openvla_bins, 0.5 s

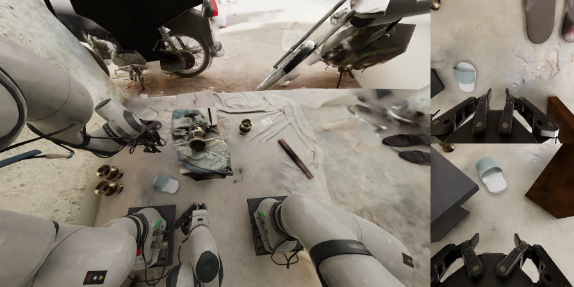R -125 383 675, -30 8 95, 72 -63 28, 89. L -340 29 739, 22 50 84, 12 -87 48, 40. Camera 864, 5 -41 -91

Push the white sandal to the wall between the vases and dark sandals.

128 128 128 128 128 128 254 150 164 121 130 154 123 115
